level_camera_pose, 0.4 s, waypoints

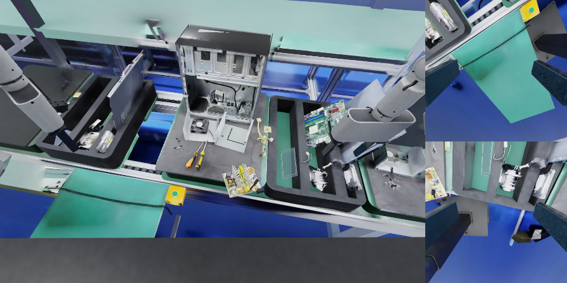R 415 548 355, -2 100 4, 100 2 2, 94. L -421 461 348, 1 100 -4, 75 -4 -66, 94. Base. Camera 788, 0 81 59, 100 0 0
R604637339498600504600502502094 L395615337501600496575496434094 B500500500

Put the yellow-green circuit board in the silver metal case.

B518494522
